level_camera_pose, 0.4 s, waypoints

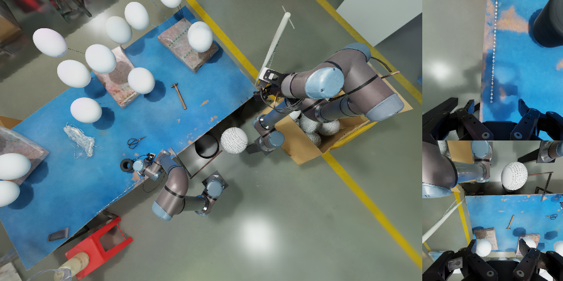R 198 675 317, -28 88 39, -81 1 -59, 87. L -541 1418 -27, -1 100 0, -66 -1 75, 88. Camera 1486, -4 99 13, 100 4 0
R550669329472588539419501441087 L365855243499600500434499575088

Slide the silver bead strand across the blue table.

L365859240500600500437500578088
